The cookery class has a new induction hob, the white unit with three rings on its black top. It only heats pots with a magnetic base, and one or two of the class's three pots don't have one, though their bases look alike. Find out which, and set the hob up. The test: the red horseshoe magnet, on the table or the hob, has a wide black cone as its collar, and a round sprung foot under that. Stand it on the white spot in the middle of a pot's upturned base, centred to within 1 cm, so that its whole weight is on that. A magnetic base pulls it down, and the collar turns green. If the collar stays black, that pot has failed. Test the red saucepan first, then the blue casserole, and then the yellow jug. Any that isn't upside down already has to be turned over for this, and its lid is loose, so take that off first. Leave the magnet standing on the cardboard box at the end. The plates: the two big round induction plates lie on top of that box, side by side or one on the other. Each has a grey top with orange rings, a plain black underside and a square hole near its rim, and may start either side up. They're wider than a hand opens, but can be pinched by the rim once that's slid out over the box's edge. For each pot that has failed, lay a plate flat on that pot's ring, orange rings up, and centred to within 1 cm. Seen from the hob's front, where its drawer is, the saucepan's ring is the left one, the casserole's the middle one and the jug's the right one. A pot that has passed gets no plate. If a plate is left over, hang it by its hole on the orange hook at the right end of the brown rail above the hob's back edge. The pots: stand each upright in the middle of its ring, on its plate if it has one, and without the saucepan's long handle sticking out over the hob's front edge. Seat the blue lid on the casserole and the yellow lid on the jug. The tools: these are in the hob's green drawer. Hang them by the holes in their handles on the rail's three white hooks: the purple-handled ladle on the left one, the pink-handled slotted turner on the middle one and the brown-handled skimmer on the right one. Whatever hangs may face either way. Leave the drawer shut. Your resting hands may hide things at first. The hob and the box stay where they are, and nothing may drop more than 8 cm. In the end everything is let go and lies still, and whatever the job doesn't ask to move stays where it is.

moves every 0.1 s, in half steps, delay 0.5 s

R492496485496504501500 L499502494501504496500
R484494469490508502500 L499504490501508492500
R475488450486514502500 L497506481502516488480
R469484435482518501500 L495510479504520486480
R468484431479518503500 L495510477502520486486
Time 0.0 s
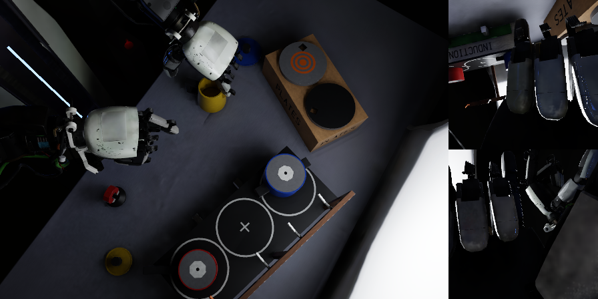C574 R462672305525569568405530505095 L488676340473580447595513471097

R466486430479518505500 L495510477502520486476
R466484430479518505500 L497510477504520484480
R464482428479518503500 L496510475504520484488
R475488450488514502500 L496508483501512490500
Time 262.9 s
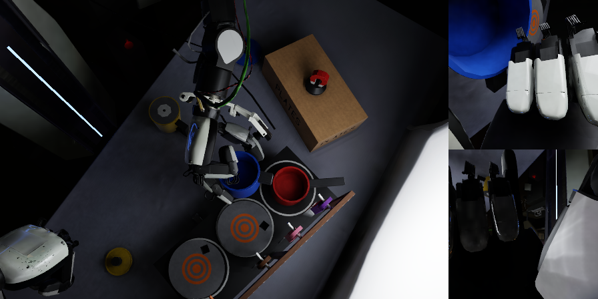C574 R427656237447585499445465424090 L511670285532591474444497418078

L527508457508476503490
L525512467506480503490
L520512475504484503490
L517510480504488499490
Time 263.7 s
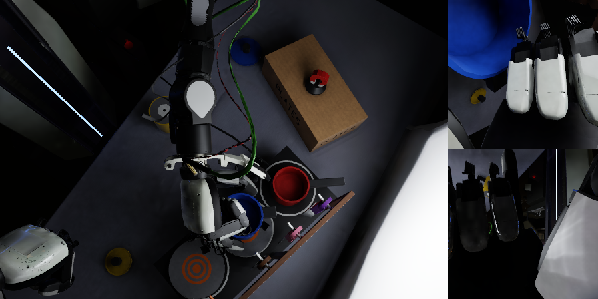C574 R427656237447585499445465424090 L512668265526596492479497402078

L504512499
L502514498500498498490
L502512498
L502506498
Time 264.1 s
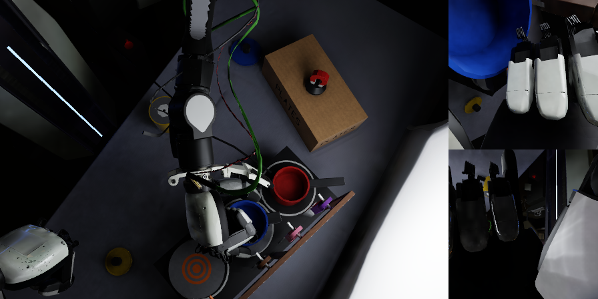C574 R427656237447585499445465424090 L514670263526597495484499401078

hold
hold
hold
hold
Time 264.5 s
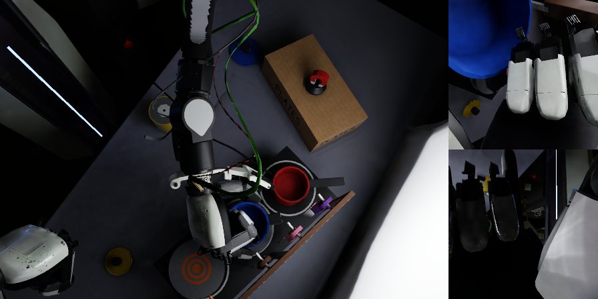C574 R427656237447585499445465424090 L514671262525597495486499401078

L500506500
L500510500
L500512498
L500510500
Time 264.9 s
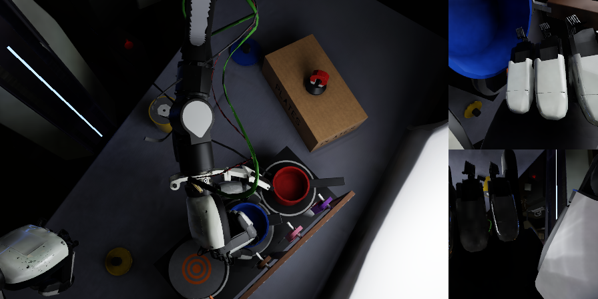C574 R427656237447585499445465424090 L514672262526596495486499401078

L500510500
L500510500
L500510498
L500506498502500500521
L500502498502500500521
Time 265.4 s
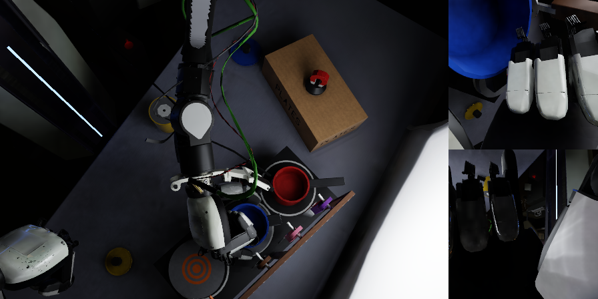C574 R427656237447585499445465424090 L514674262526596495486499401078

L498502502500498502517
L500502502500500500510
L502500500500500498506
L500502500500500502505
